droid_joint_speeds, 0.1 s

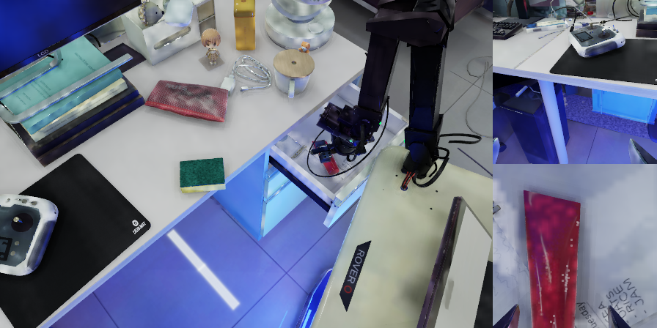R joints -1 107 12 18 13 48, 179 -337 -120, 16 -23 -96, -76 -65 2, 55. L joints -4 0 1 -9 -7 4, 235 301 121, 98 5 -19, 4 -100 -8, 87. Camera 141 270 724, 24 -47 -85, -89 -46 0

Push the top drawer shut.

[-0.71, -1.36, 0.23, -1.78, -0.31, -0.36, 0.19, 0.00, 0.00, 0.00, 0.00, 0.00, 0.00, 0.00]
